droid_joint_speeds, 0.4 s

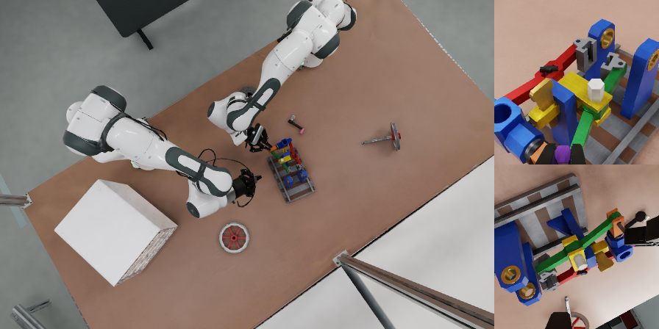R joints -4 -3 34 -137 81 136 88, 429 -135 253, 3 79 -61, -86 33 38, 0. L joints -53 39 -30 -96 64 92 -136, 327 -1 156, 66 42 -63, 52 -86 -4, 13. Camera 547 -258 1466, -16 9 -98, 56 83 -1

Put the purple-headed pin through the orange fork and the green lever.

[0.00, 0.00, 0.00, 0.00, 0.00, 0.00, 0.00, 1.00, -0.01, 0.01, -0.01, 0.02, 0.00, -0.01, 0.00, 1.00]
